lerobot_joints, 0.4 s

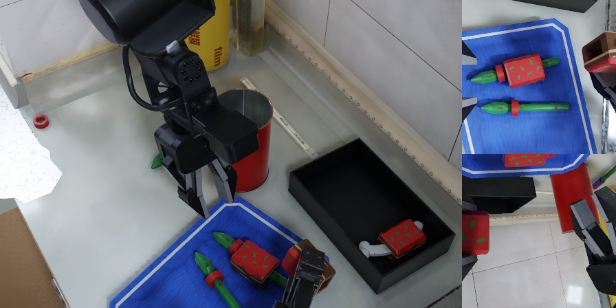R joints -72 -63 126 -126 12 25 -43, 388 -101 128, 76 65 -7, 18 -10 98, 42. L joints -81 43 -87 -125 65 72 -12, 352 57 115, 6 -31 -95, -100 -9 -3, 33. Camera 90 -409 829, 35 55 -76, 85 -53 0
{"right_j1.pos": -72.2, "right_j2.pos": -63.0, "right_j3.pos": 125.9, "right_j4.pos": -125.9, "right_j5.pos": 12.0, "right_j6.pos": 25.3, "right_j7.pos": -43.4, "right_grip.pos": 39, "left_j1.pos": -81.0, "left_j2.pos": 43.2, "left_j3.pos": -87.4, "left_j4.pos": -124.7, "left_j5.pos": 64.8, "left_j6.pos": 72.0, "left_j7.pos": -12.1, "left_grip.pos": 31}

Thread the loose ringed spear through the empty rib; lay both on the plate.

{"right_j1.pos": -72.2, "right_j2.pos": -63.0, "right_j3.pos": 125.9, "right_j4.pos": -125.9, "right_j5.pos": 12.0, "right_j6.pos": 25.3, "right_j7.pos": -43.4, "right_grip.pos": 0, "left_j1.pos": -76.4, "left_j2.pos": 42.6, "left_j3.pos": -89.3, "left_j4.pos": -127.2, "left_j5.pos": 64.6, "left_j6.pos": 70.7, "left_j7.pos": -8.3, "left_grip.pos": 31}
